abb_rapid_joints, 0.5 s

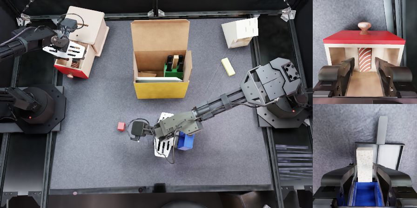R joints 17 28 -5 -2 63 28, -136 -16 37, 0 2 -100, 98 -18 0, 30. L joints 52 -19 52 3 51 -25, 190 345 69, 11 -3 -99, 24 97 -1, 39. Camera -285 9 1010, 29 0 -96, -2 -100 -1
T_ROB_R: MoveAbsJ [17.2,27.9,-5.1,-2.3,63.3,28.3], vmax, fine, tool0;
T_ROB_R: g_MoveTo 29.5;
T_ROB_L: MoveAbsJ [51.8,-19.2,52.1,3.4,50.9,-25.5], vmax, fine, tool0;
T_ROB_L: g_MoveTo 39.2;

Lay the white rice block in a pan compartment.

T_ROB_R: MoveAbsJ [17.4,28.5,-4.7,-2.5,63.7,29.1], vmax, fine, tool0;
T_ROB_R: g_MoveTo 0.0;
T_ROB_L: g_MoveTo 40.4;
